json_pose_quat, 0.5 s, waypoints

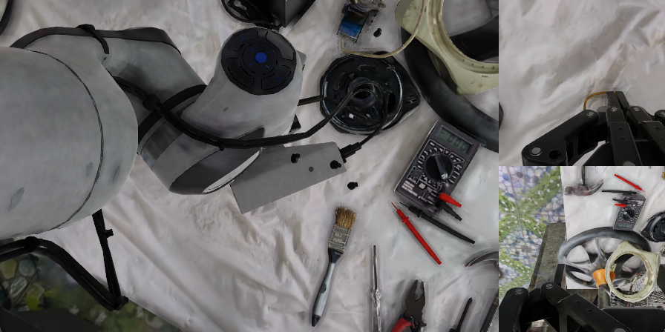R 345 -333 386, 44 0 -90, -1 100 0, 88. L 432 41 20, -1 0 -100, -76 65 1, 4. Camera 250 -46 886, 18 9 -98, 46 -89 0
{"right": {"position": [0.345, -0.333, 0.386], "rotation": [0.228, -0.003, 0.974, 0.000], "gripper": 0.088}, "left": {"position": [0.432, 0.041, 0.020], "rotation": [0.004, 0.420, -0.908, -0.001], "gripper": 0.004}}

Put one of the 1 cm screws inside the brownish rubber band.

{"left": {"position": [0.432, 0.041, 0.022], "rotation": [0.004, 0.417, -0.909, -0.001], "gripper": 0.019}}
